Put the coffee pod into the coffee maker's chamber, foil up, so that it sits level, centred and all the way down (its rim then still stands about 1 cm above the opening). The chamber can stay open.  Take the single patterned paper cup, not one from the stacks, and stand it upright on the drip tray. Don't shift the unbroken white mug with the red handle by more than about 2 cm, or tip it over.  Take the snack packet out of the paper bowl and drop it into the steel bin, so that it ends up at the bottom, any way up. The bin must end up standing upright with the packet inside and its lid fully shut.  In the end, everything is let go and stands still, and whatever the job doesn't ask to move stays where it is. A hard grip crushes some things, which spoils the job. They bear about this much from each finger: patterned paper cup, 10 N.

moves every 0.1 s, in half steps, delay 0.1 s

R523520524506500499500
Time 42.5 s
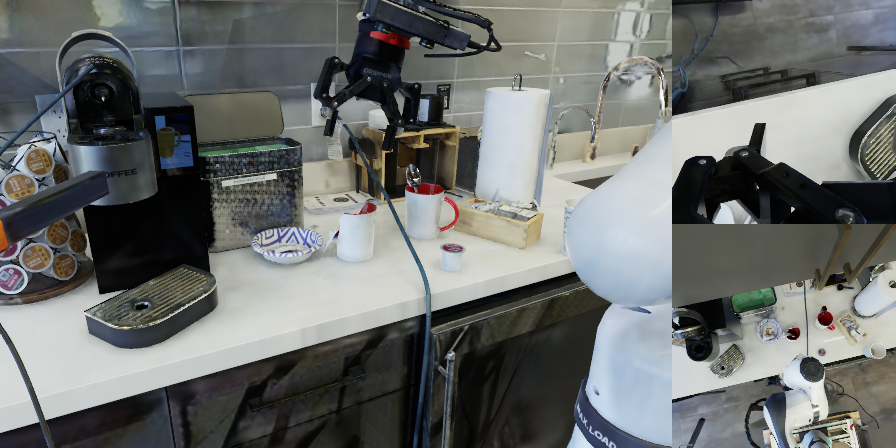C522 R504545428477595477409471472088e580462342

R549540546515498497500
R583568577524498495495
R607586597530496495495
R619596606532496493493
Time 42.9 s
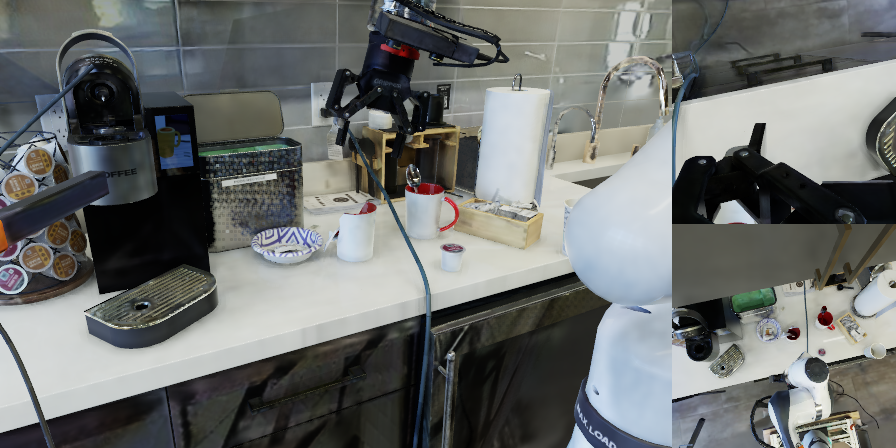C522 R510551435478596484408474470085e580461342

R621598606532494493500
R619598606535494492500
R619598608535492492500
R619596608535492492495
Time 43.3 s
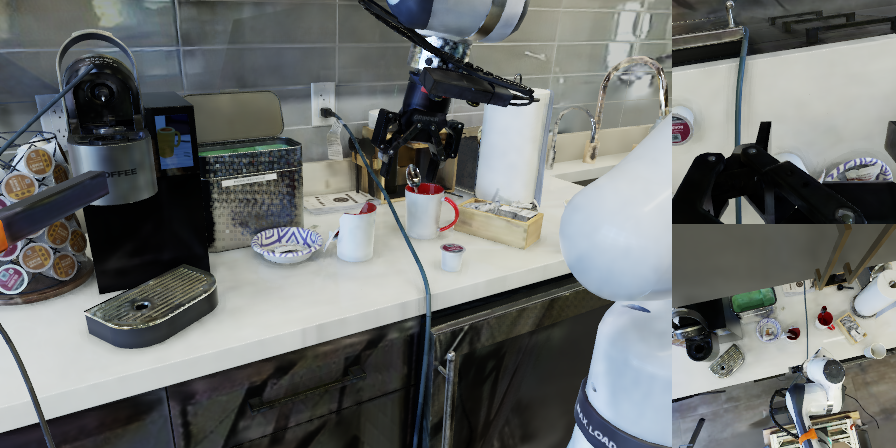C522 R528566452481598501407483466081e580461346

R619596608533492491495
R617594605533494491494
R613592604531494491500
R593578587527494490500
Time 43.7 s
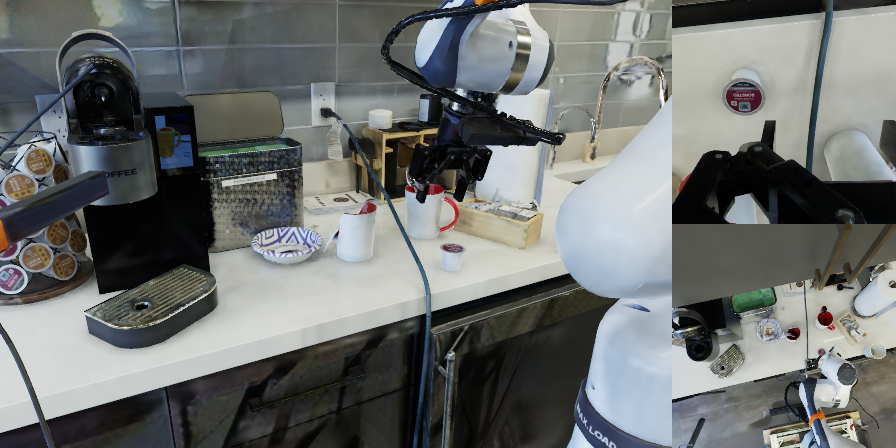C522 R545580468484597518408492463074e577461355

R574564571520494492500
R543538545513496495500
R522516528507496497500
R509500516
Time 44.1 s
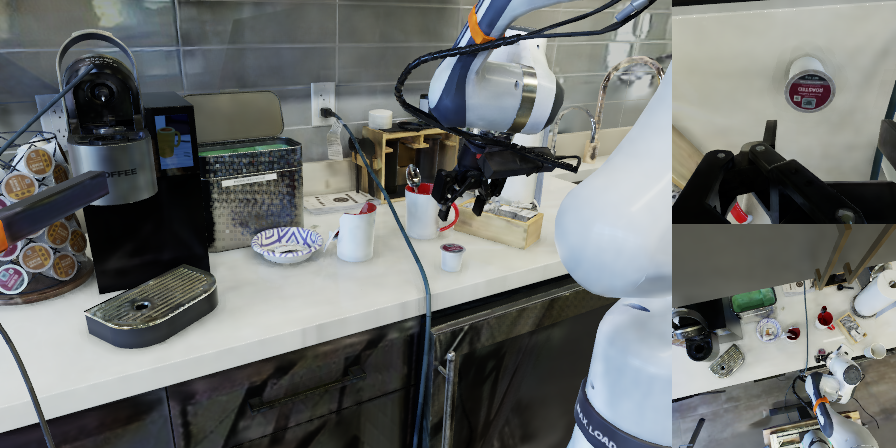C522 R556590477488596527408500461073e575462365

R503492513
R503490513
R503490513
R504492511
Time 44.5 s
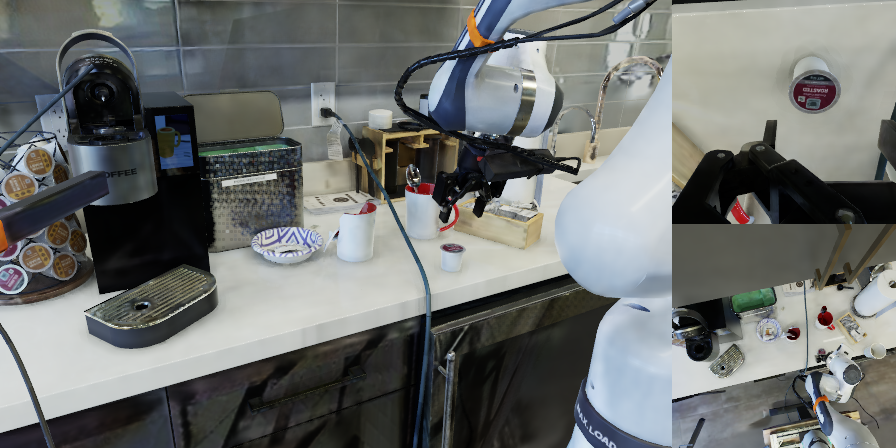C522 R556590477488595527408500460073e575462366

R503496507
R503498503
R502502500
hold
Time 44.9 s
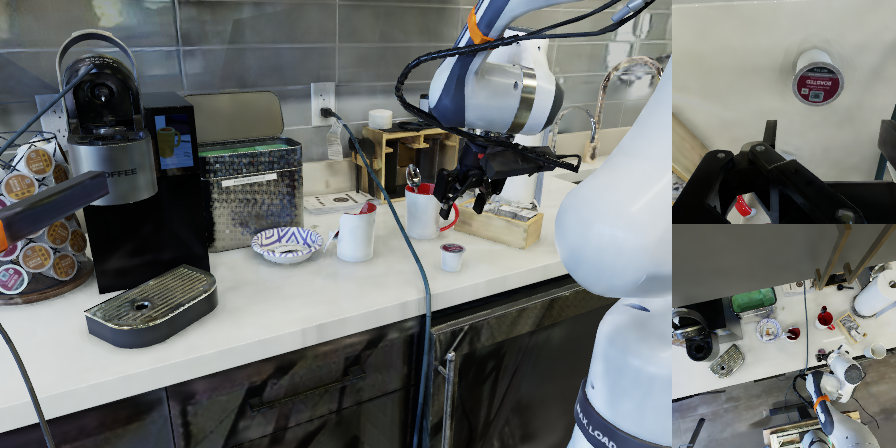C522 R556589478488595528408500460073e575462366

hold
hold
R497528503
R493554504
R490578508
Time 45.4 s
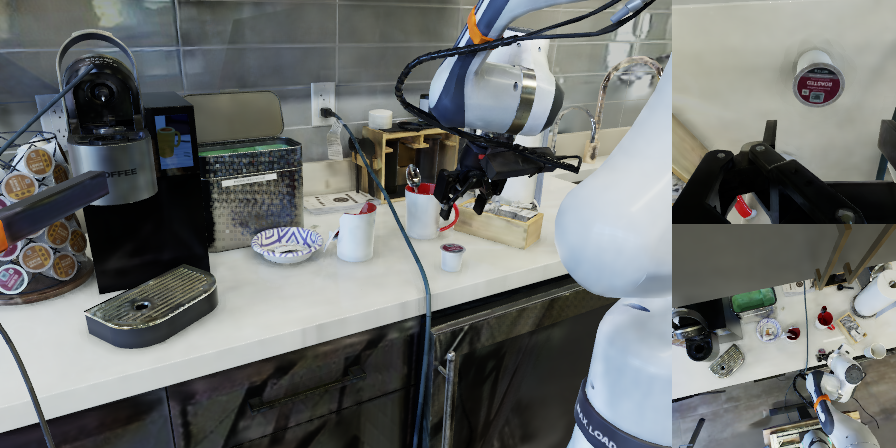C522 R556591478487595528408499460073e573462369

R488592509
R489584510
R491570512
R491552514
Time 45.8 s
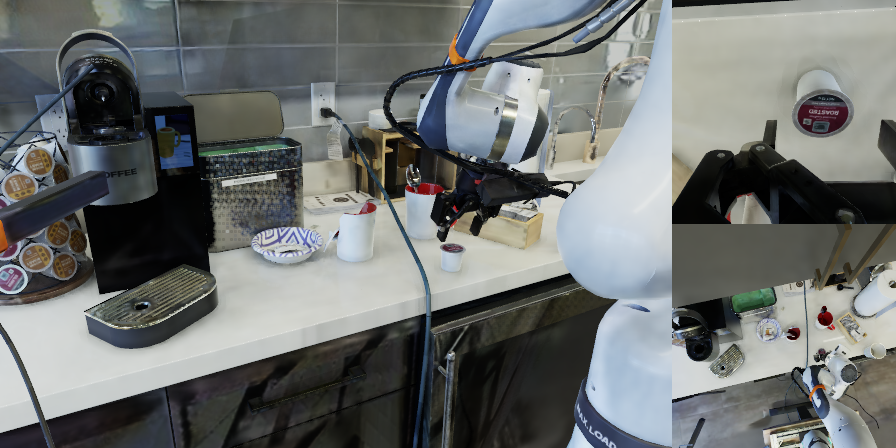C522 R556602478487595528408499460073e570464376

R491540514
R491524512
R493512511
R496504509502500500460
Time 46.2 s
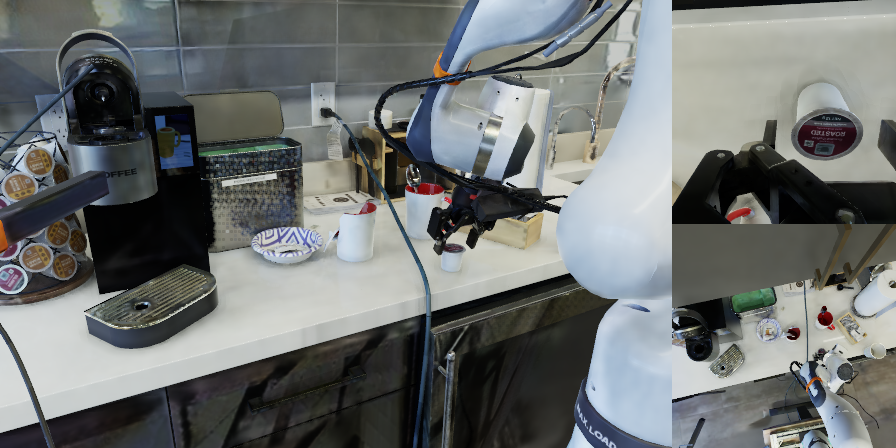C522 R555608479488595527408500460073e566467383

R498500508502500500460
R499498506502500500460
R499498504502500500460
R498500501502500500460
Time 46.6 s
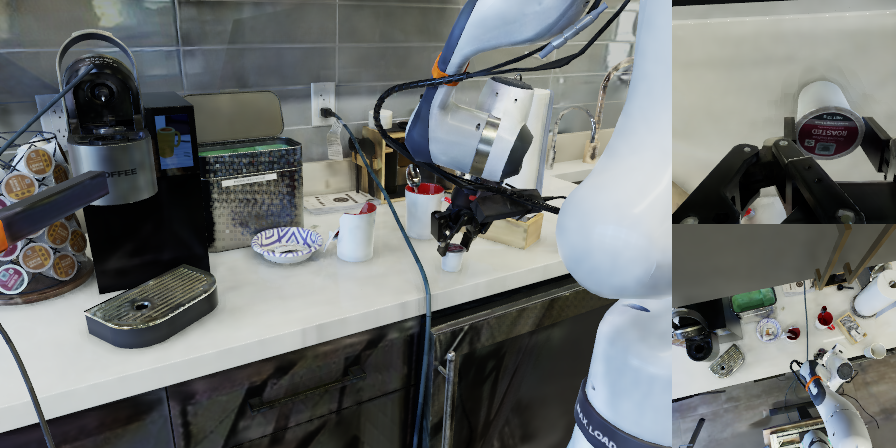C522 R555608480488595528408500460050e566467383

R498500501502500500460
R500500500500500500460
hold
hold
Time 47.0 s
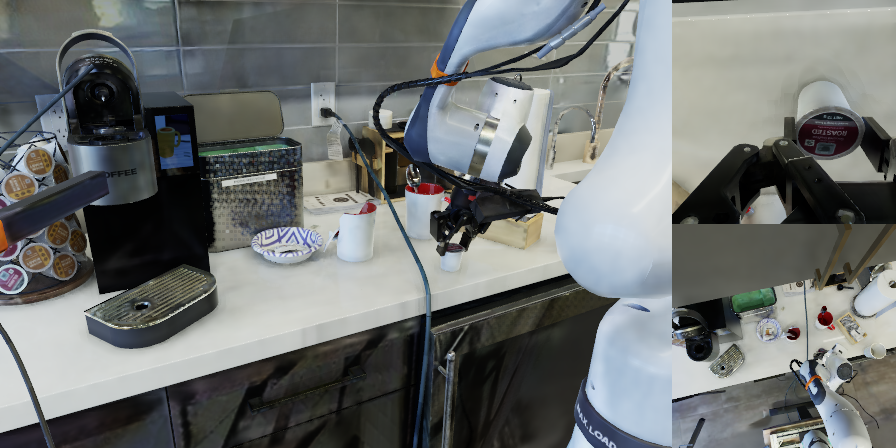C522 R554608480487595528408500460050e566467383

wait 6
R500462500
R498424500
R462388487500498502490
R423362468
R379366447499500506490
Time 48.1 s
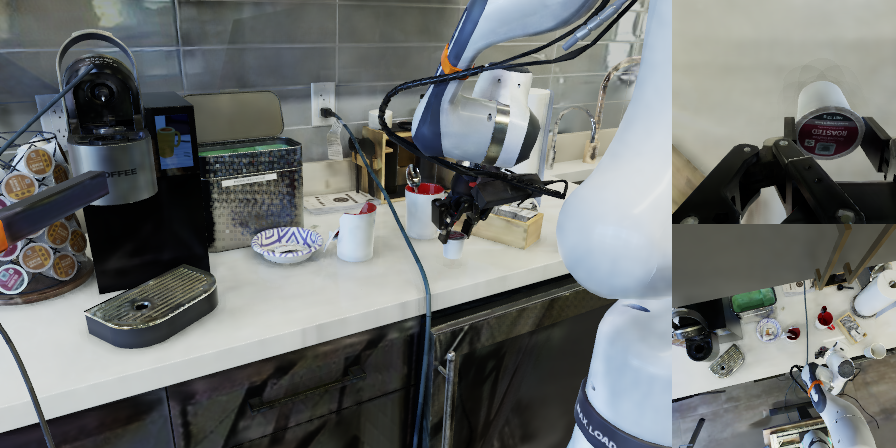C522 R554600483489595529409503458050e569465378

R355380434499500506490
R345400425
R344414421495500503490
R349420424
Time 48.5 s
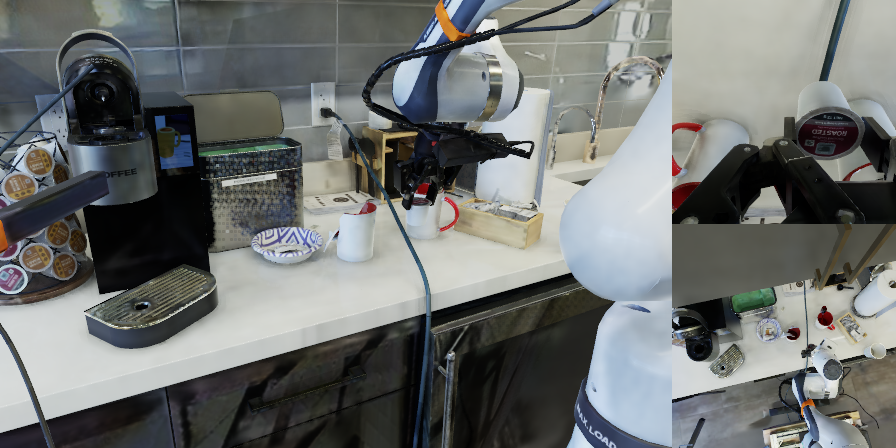C522 R532582477487595529410501456050e572462364

R351418433496500501490
R352414441
R353412443498500500490
R353414445
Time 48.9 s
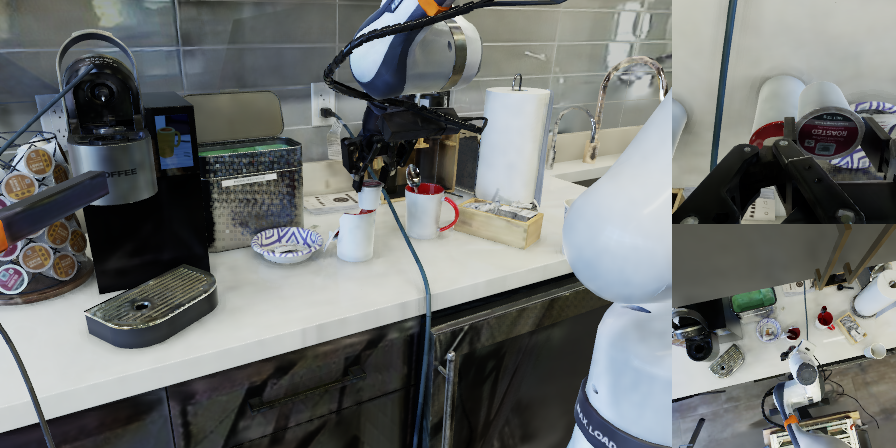C522 R509570468485595529411500454050e572461357

R352416447496500499490
R350416447
R349418451497500497490
R347420452
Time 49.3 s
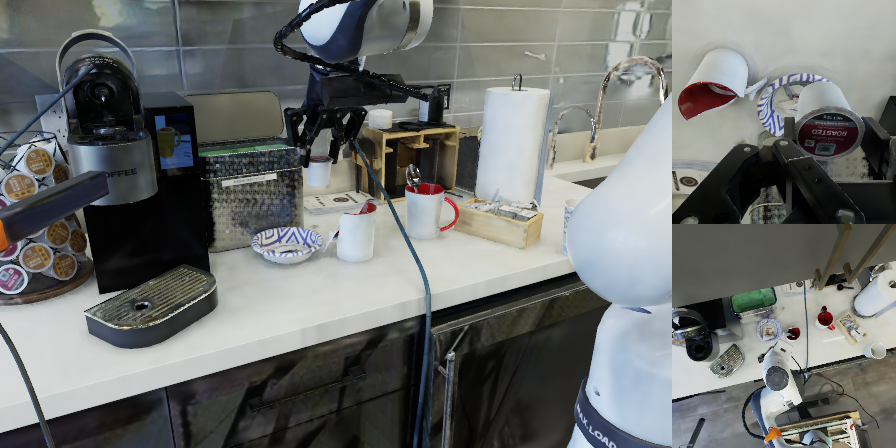C522 R486557461484594529412500452050e570461355

R342424455
R340426457495500497490
R337428458
R337428460494500499490
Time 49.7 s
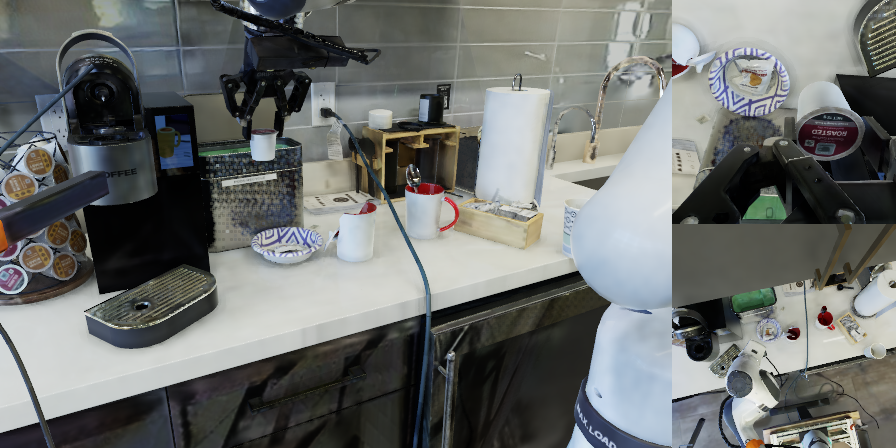C522 R461542452484594529413500450050e564462359

R335426460
R333428459497500497490
R329428458
R325448466494500499490
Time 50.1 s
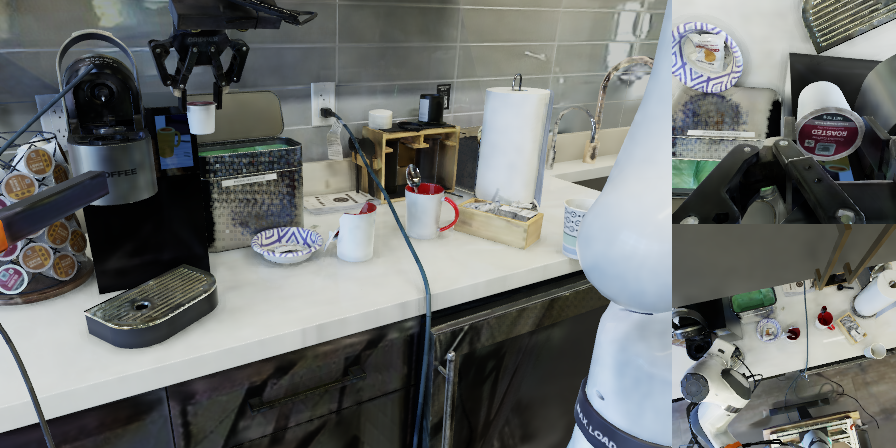C522 R439530446483594529414501448050e554465367

R321466475494500499490
R345490487494500499490
R367508496494502499490
R410512498494504499490
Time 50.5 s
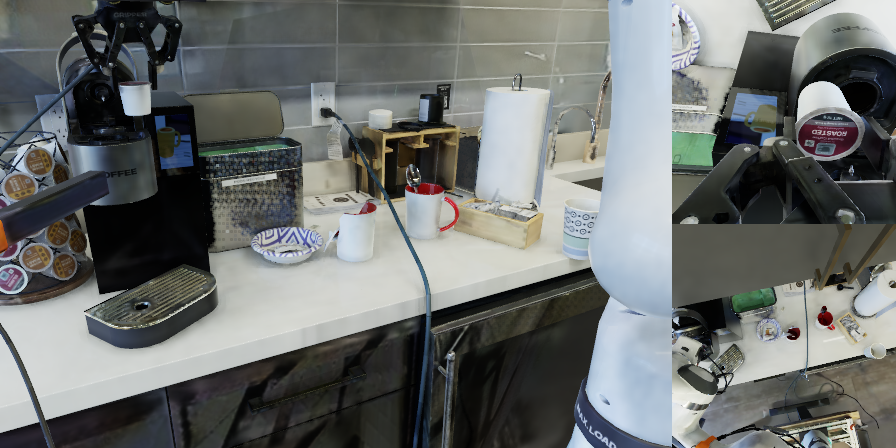C522 R420526443483594529415501447050e542471376

R446506496494504499490
R469498491
R483492486
R488490481
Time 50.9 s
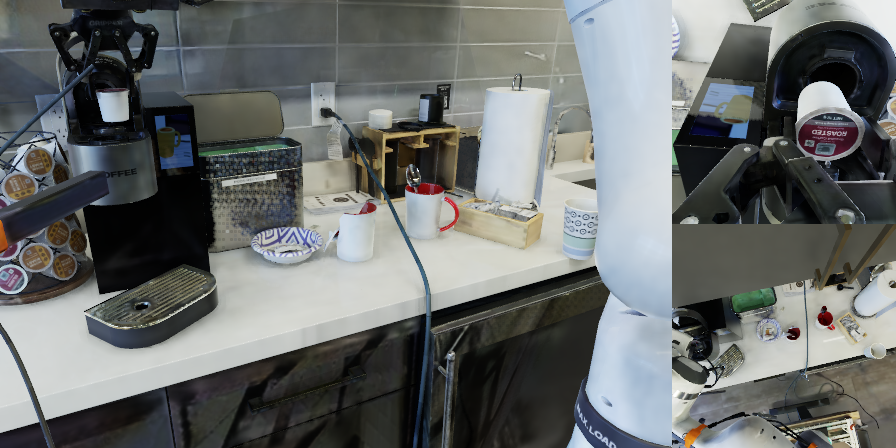C522 R412528445483595527415500448050e534477381

R488494479
R490498481
R493502488
R497504497
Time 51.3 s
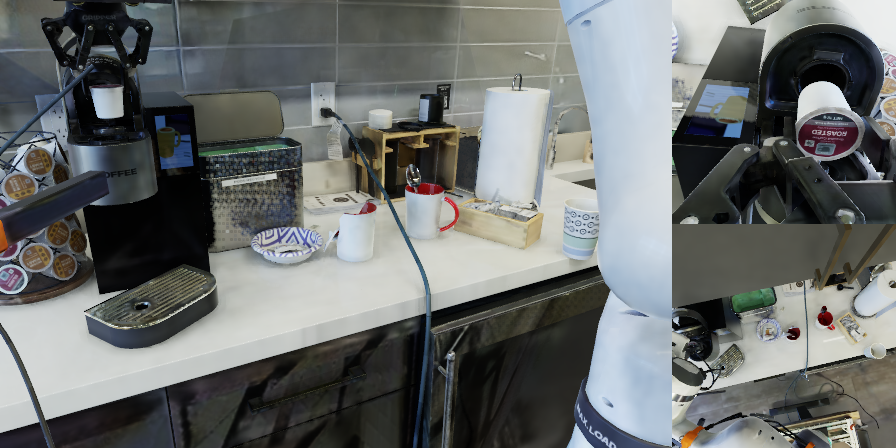C522 R411526442484595526415500448050e533478381

hold
hold
hold
hold
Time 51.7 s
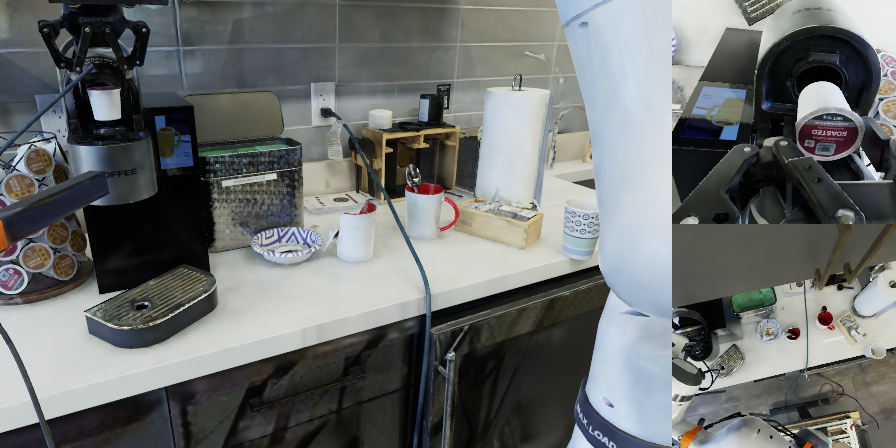C522 R410527443484595526414500448050e532479381

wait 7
R496518501
R489538504
R489552504
R487560505
R489558504
R491552504
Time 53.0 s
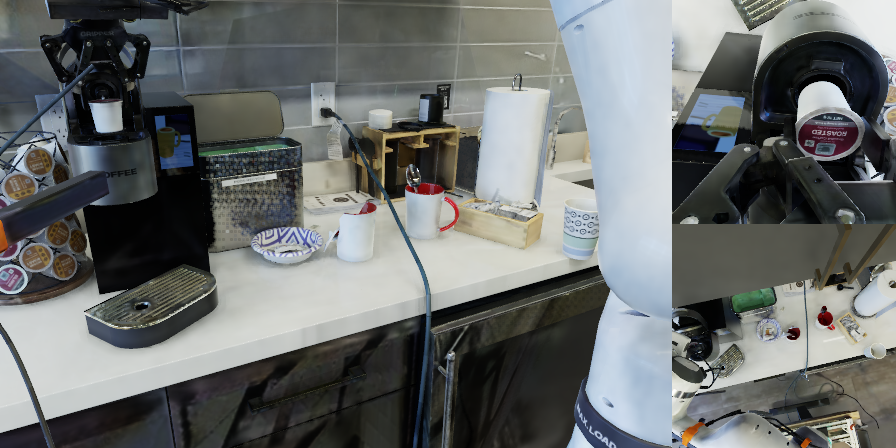C522 R410533443485596525415501448050e531480382

R495544505
R497540503
R497538503
R499538504
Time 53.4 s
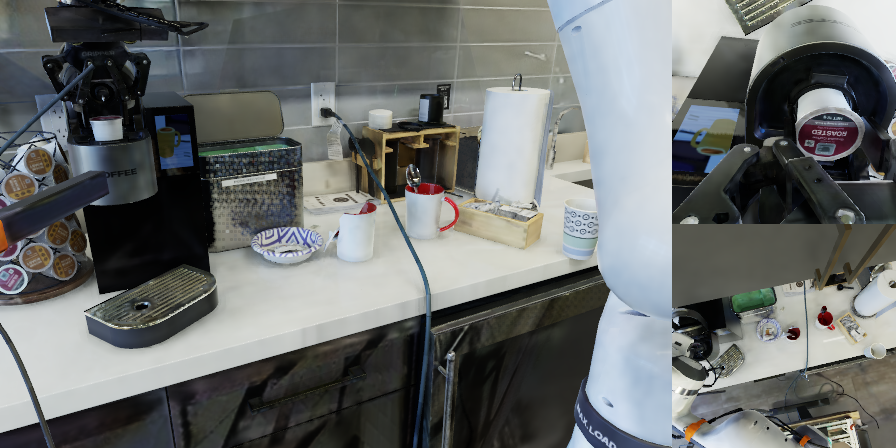C522 R409539443485596525415501448050e531480382

R499528504
R499520504
R499512504503500505514
R499508504503500505513
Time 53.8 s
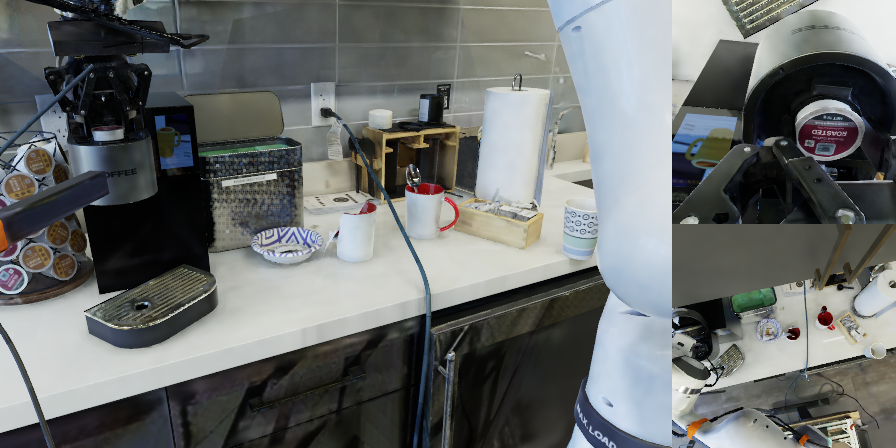C522 R409542443485596525415501448050e531480383

R499506504503500503513
R501506502503500503506
R501504502
R504502501
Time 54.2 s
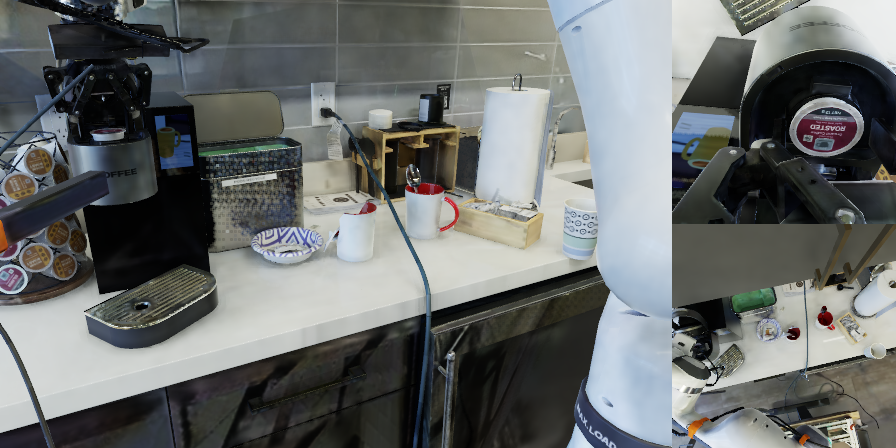C522 R408543443484595526415500448063e531480383

R504498499
R504496499
R502496499
hold
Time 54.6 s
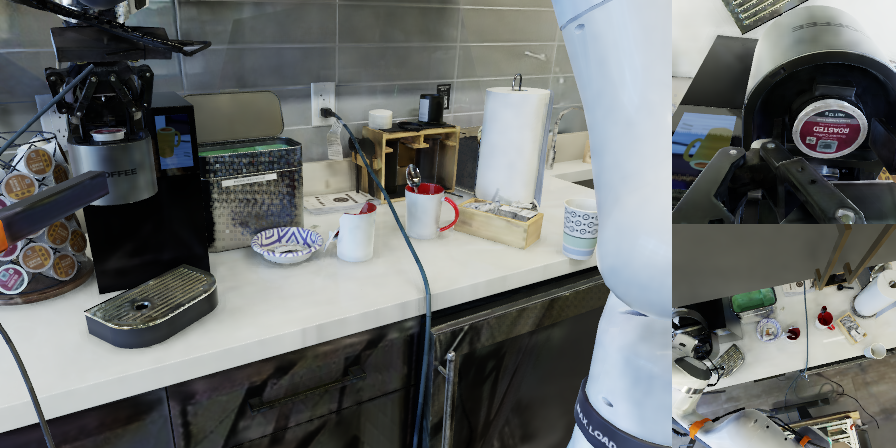C522 R409543444484595526415500448063e532479382

hold
hold
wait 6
R501466494498504500500
R507432489496508501500
